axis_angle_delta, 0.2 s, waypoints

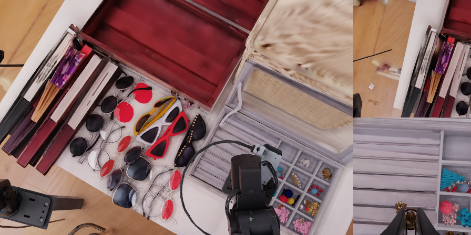R 270 -215 80, 51 -2 -86, -6 -100 -1, 12. L 272 372 317, 51 5 -86, 10 -100 0, 98. Camera 139 -82 1093, 18 7 -98, 35 -94 0

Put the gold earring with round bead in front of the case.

right position: -1.9 2.0 1.0; rotation: 0.03 -0.24 -0.97 3.6; gripper: 0.0
left position: 0.0 0.0 0.0; rotation: 0.23 -0.80 -0.55 0.1
